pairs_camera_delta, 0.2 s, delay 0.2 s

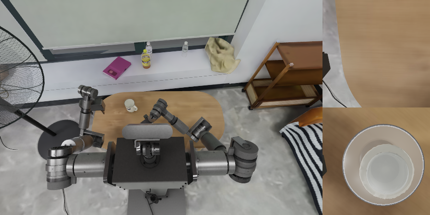R -96 115 1245, -20 27 94, 76 -56 32, 80. L -477 40 1276, -1 49 87, 100 -4 3, 80. Camera 1227, 0 -50 -86

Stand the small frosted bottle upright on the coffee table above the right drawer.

R: position x=+2 y=+14 z=+23 rotation rx=-0.5 ry=+0.5 rz=-0.2 grip=-1 | L: position x=+0 y=+0 z=+0 rotation rx=+0.0 ry=+0.0 rz=+0.1
